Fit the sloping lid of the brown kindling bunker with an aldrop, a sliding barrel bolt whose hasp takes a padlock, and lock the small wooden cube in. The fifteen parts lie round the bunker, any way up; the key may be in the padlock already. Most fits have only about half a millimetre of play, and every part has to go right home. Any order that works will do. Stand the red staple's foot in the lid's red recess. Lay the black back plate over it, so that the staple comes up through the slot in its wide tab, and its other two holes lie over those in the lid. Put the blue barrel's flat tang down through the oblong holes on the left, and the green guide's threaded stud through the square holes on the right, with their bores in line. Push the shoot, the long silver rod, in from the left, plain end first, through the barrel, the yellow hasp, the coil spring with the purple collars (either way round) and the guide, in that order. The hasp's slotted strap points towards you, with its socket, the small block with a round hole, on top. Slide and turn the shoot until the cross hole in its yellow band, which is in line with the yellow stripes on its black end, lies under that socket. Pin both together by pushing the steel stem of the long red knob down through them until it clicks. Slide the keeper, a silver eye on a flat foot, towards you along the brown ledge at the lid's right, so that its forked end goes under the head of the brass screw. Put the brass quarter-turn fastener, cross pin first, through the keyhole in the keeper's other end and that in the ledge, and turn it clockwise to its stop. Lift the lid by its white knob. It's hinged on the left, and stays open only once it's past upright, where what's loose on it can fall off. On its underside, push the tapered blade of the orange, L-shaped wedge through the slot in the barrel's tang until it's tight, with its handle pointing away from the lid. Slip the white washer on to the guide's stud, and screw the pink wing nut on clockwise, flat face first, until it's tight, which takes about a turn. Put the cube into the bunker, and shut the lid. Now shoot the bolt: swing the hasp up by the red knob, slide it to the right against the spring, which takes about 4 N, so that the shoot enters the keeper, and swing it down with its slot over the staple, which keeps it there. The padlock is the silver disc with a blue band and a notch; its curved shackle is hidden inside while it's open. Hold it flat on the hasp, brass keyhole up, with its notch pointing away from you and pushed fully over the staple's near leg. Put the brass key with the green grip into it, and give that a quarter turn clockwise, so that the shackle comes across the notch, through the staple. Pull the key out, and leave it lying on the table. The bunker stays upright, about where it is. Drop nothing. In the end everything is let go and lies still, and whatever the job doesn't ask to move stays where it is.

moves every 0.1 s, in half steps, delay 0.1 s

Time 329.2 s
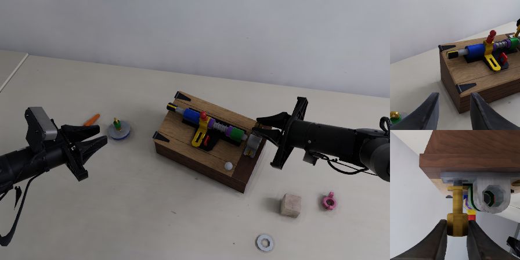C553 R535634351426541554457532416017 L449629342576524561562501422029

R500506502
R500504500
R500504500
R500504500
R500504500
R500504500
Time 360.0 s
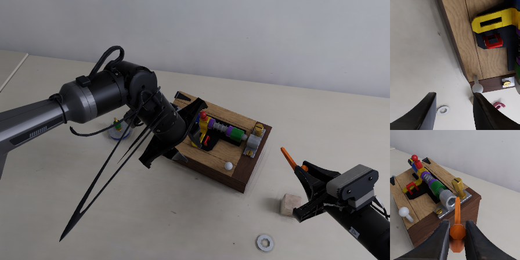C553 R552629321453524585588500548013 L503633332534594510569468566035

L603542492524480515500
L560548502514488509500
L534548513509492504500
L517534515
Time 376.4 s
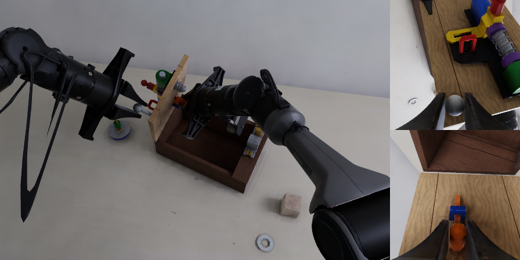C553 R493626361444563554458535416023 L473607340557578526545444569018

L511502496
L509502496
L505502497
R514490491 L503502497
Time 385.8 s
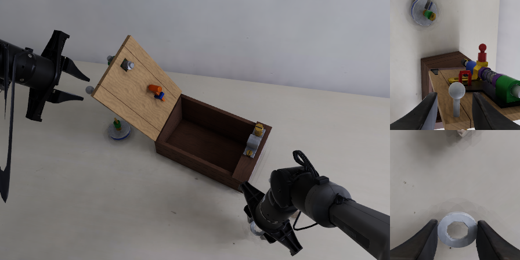C553 R530659307485598509559516421034 L442607354544580541531444577033

R376408617540464543490
R375406615542464542490
R379396614545466539490
R382386615551468538490
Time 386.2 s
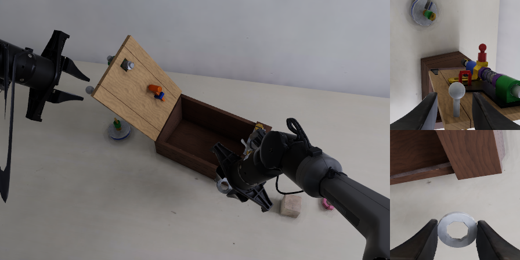C553 R511646326460589524565546440034 L442607354544580541531444577033

R387374612557470537490
R388366610559470536490
R395356604563472536490
R401348599566474533490
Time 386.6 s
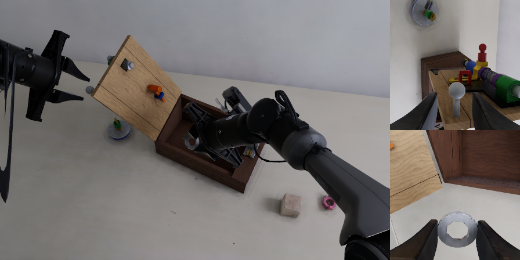C553 R494628344439569540561573468034 L442607354544580541531444577033

R410346587566480531490
R417344579566482529490
R425368561556488523490
R430392548545490519490
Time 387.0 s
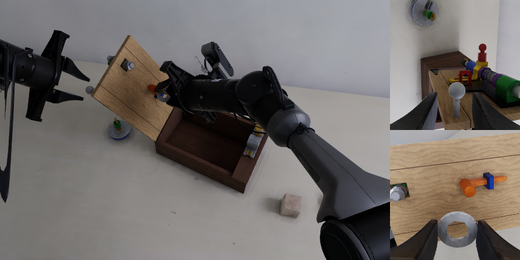C553 R480608359426542552550587501034 L442607354544580541531444577033

R439434529529494512490
R445464518516496507490
R455480510507498505490
R462482506505498503490
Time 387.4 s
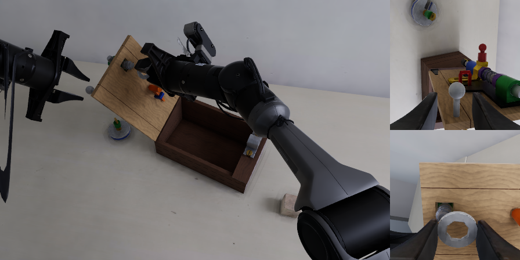C553 R472603364423534554546588511034 L442607354544580541531444577033

R478480503
R488478501
R493476497
R493474497
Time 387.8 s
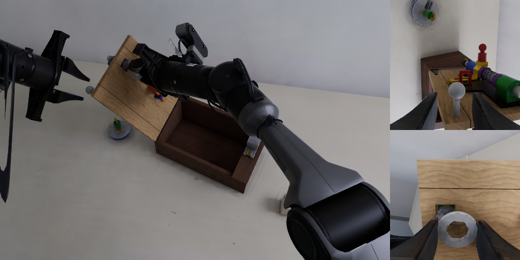C553 R470604364423534554546588511034 L442607354544580541531444577033

R495474497
R493474497
R495478497
R497484497
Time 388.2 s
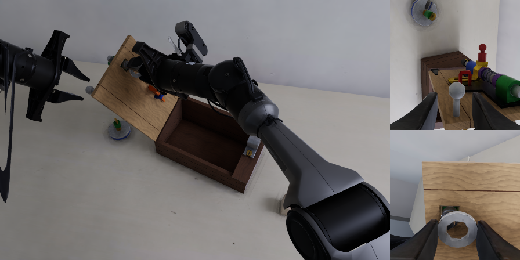C553 R469602364423533554546588512034 L442607354544580541531444577033

R497490497
R499492496
R500492498
R500494498
R500494498
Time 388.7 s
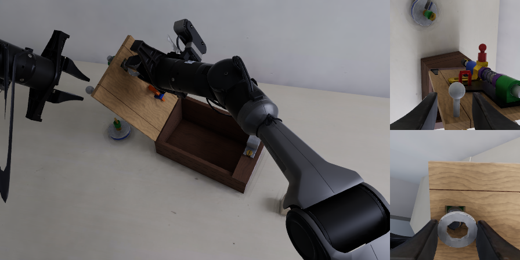C553 R469601364423532554546588513034 L442607354544580541531444577033

R500498498
R500498500
hold
hold
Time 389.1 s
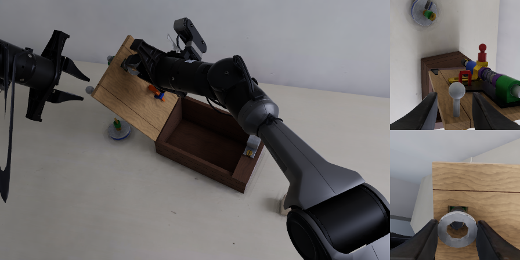C553 R469600364422532555545588513034 L442607354544580541531444577033

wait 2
R496502501
R492502502
R491506504
R489510506
R491516508
R491518508
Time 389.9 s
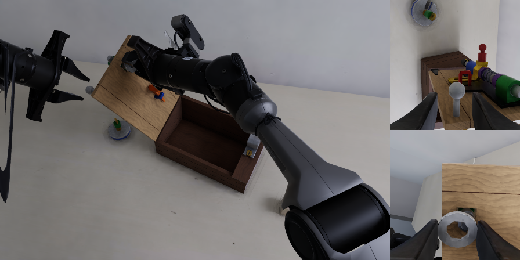C553 R467599364422531555545588514034 L442607354544580541531444577033

R494518509
R492518510
R492518510
R490518510
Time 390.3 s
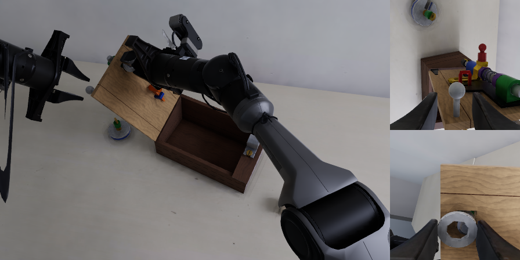C553 R467599365422531555545588514034 L442607354544580541531444577033

R486520509
R484520512
R486520511
R488522509
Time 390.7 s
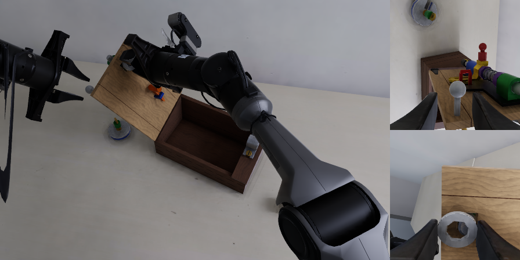C553 R466599366422531554546588515034 L442607354544580541531444577033

R487522507
R487522505
R487522505
R489524504
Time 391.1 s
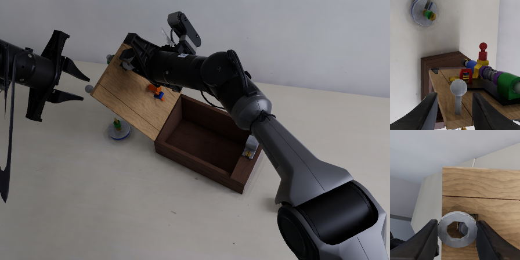C553 R466599366422531554546588515034 L442607354544580541531444577033

R489524504
R487524505
R489522504
R489524504
R487524505
R487524505
R489522504
R497520503
R506520501498504500490
R511518496
R515518493
R519514494
R526502497
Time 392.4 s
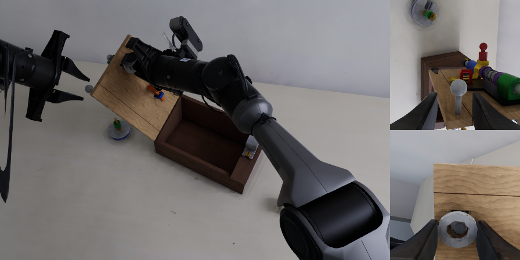C553 R467602365423532555546588513034 L442607354544580541531444577033

R514494497
R501492496
R500496498
R504496501
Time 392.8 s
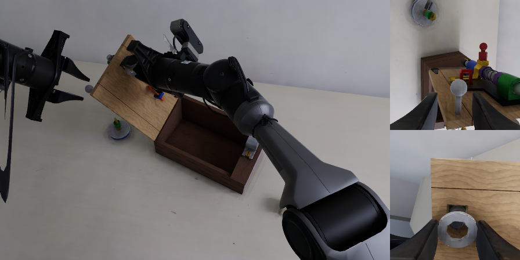C553 R467602365423532555546588514034 L442607354544580541531444577033

R504498501
R506498501
R506498501
R506498501
R506498501
R504498501
R504498501
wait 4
R505500503
R508502507
R506502507
R505502505
R499502506
R493504506500498500490
R491504508
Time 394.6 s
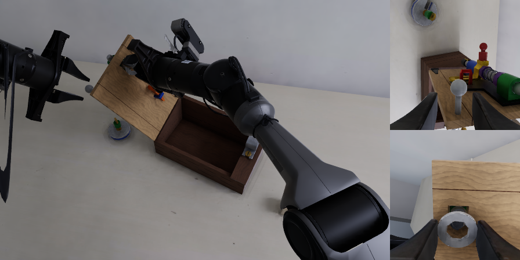C553 R467601365423531555545588513034 L442607354544580541531444577033

R491508508
R489510506
R487510507
R486512509
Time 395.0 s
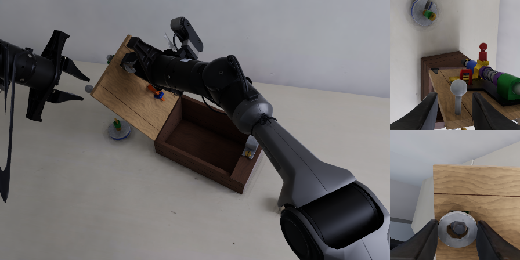C553 R467601366423531556545589513034 L442607354544580541531444577033

R486512509
R487512505
R488512503
R488512503
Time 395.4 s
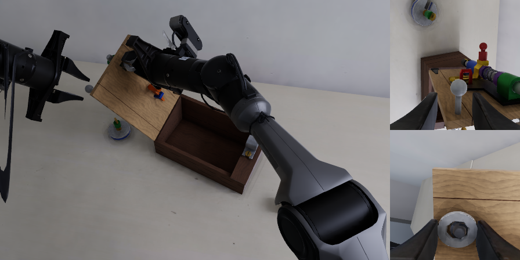C553 R467601367423531556545588513034 L442607354544580541531444577033

R488512503
R488510503
R488512503
R490510502
R490510502
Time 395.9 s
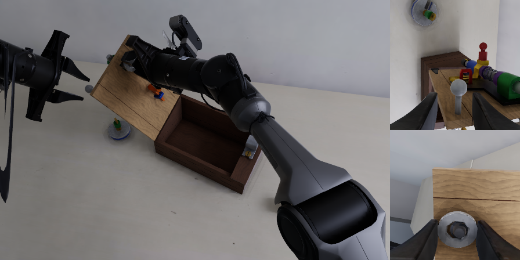C553 R466601367423531555545588513034 L442607354544580541531444577033

R490510502
R490510502
R490510502
R490510502
R490510502
R498508500
R505506497
R511506494
R516504488
R521502491
R525494495
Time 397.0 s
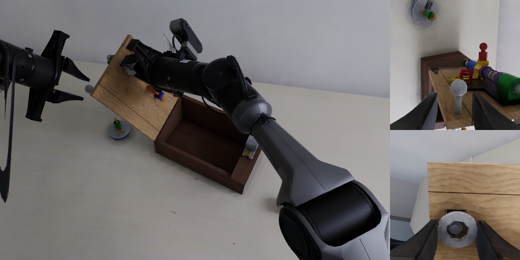C553 R467603365422532554546588513034 L442607354544580541531444577033

R514490497
R499492496
R495496495
R497496497
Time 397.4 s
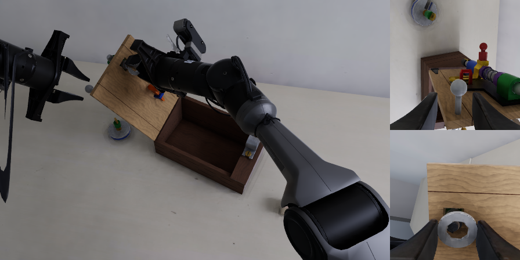C553 R468602365423532555545588513034 L442607354544580541531444577033

R500496498
R500496498
R500496498
R500496498
R500496498
R500496498
R500496498
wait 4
